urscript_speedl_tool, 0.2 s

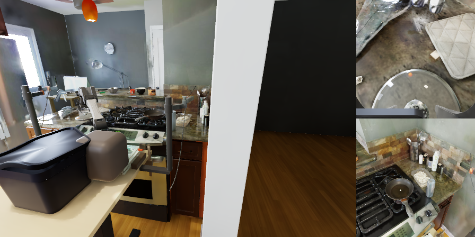R -899 431 1514, -43 71 56, 79 0 61, 65. Camera 493, 0 31 95, 100 0 0

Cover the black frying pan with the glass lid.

speedl(in_tool([-0.006, -0.001, 0.005, 0.00, -0.03, 0.00]), a=5)
rq_move(30)
